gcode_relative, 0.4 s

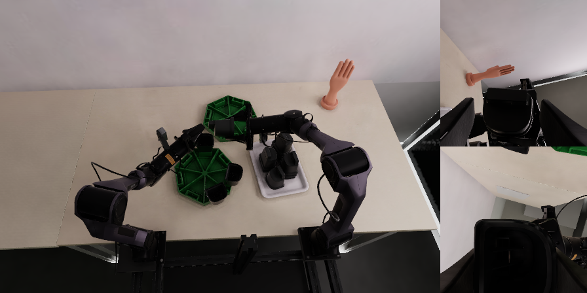R 344 8 236, 9 95 -31, -96 1 -27, 60. L 330 112 246, 71 -70 5, -21 -15 96, 62. Camera -178 41 1010, 50 0 -86, -1 -100 -1

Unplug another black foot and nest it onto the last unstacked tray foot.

T1 G91 G1 X1.0 Y-0.1 Z0.3 A0.1 B0.1 C-0.3 S45.8
T2 G91 G1 X-0.1 Y-1.2 Z0.3 A0.0 B0.0 C0.0 S61.9
